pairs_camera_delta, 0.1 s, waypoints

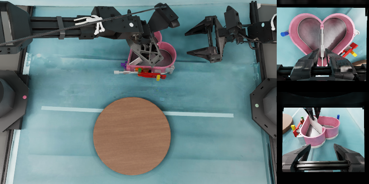R 172 -167 833, -97 11 22, -4 -96 28, 65. L 22 -136 809, 16 11 98, 61 77 -19, 16. Camera 815, 4 -27 -96

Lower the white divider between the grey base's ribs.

R: position x=-1 y=-1 z=-2 rotation rx=+0.0 ry=+1.2 rz=+0.5 grip=-40 | L: position x=-1 y=-1 z=-7 rotation rx=-0.1 ry=+0.4 rz=-0.5 grip=-1
